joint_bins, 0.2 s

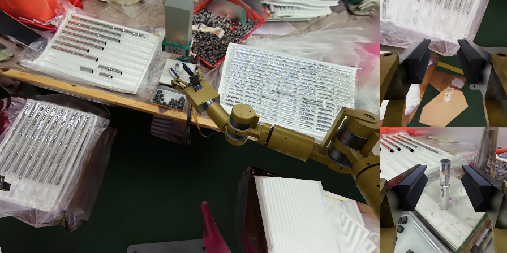R joints -29 72 13 -66 -6 38 77, 746 -76 96, 86 39 -31, 41 -91 0, 43. L joints 35 49 -63 -115 -77 134 -69, 349 484 90, 1 -1 -100, -1 -100 1, 33. Camera 151 -36 915, 40 -7 -91, -8 -100 5

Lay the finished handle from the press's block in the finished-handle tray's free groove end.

128 130 129 132 127 126 128 122 128 128 128 128 128 128 128 91
